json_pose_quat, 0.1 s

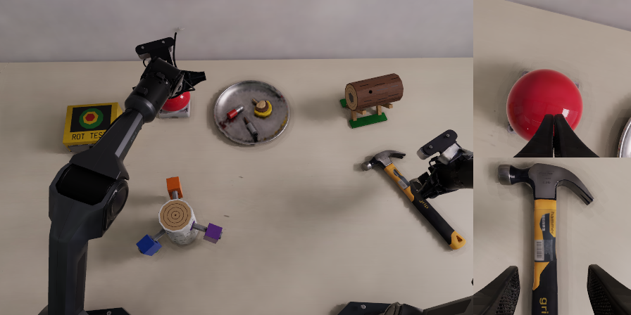R 317 -425 87, 33 17 -93, 53 -84 3, 51. L 554 153 120, 53 9 -84, 22 -98 4, 0. Camera 1 1 876, 43 0 -90, -2 -100 0
{"right": {"position": [0.317, -0.425, 0.087], "rotation": [0.036, -0.942, -0.276, -0.184], "gripper": 0.051}, "left": {"position": [0.554, 0.153, 0.120], "rotation": [0.013, -0.954, -0.110, -0.279], "gripper": 0.000}}

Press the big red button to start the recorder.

{"right": {"position": [0.316, -0.424, 0.080], "rotation": [0.054, -0.941, -0.277, -0.185], "gripper": 0.052}, "left": {"position": [0.569, 0.159, 0.127], "rotation": [0.020, -0.950, -0.093, -0.298]}}
